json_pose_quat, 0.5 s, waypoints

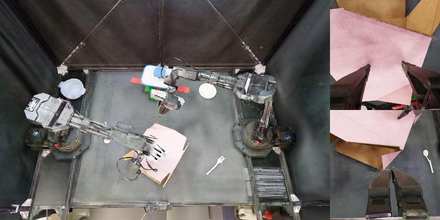R 60 10 174, -62 33 -71, 13 94 33, 0. L -90 45 152, 15 -10 -98, 57 82 0, 58. Camera -308 4 1033, 42 -2 -91, -2 -100 1
{"right": {"position": [0.060, 0.010, 0.174], "rotation": [0.334, -0.005, -0.926, -0.178], "gripper": 0.000}, "left": {"position": [-0.090, 0.045, 0.152], "rotation": [0.085, 0.295, 0.951, -0.029], "gripper": 0.058}}

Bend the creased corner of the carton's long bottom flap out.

{"right": {"position": [0.047, 0.023, 0.172], "rotation": [0.335, 0.000, -0.923, -0.190]}, "left": {"position": [-0.087, 0.048, 0.145], "rotation": [0.086, 0.289, 0.953, -0.017]}}
